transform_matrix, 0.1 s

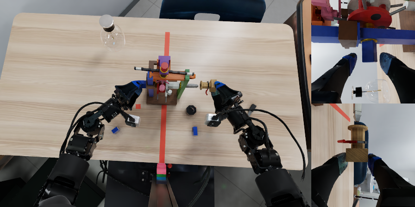R 352 -168 127, 84 51 -19, 22 0 98, 31. L 339 81 130, 71 -69 -11, -12 3 -99, 37. Camera 143 19 762, 22 1 -98, 6 -100 0
right matrix: -0.498 0.217 0.839 0.352 0.860 0.003 0.510 -0.168 0.109 0.976 -0.188 0.127; gripper: 0.031
left matrix: -0.690 -0.125 0.713 0.339 -0.721 0.033 -0.692 0.081 0.063 -0.992 -0.113 0.130; gripper: 0.037

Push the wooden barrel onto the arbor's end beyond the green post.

right matrix: -0.498 0.217 0.839 0.352 0.860 0.003 0.510 -0.168 0.108 0.976 -0.188 0.127; gripper: 0.000
left matrix: -0.691 -0.120 0.713 0.344 -0.721 0.031 -0.693 0.077 0.061 -0.992 -0.108 0.130
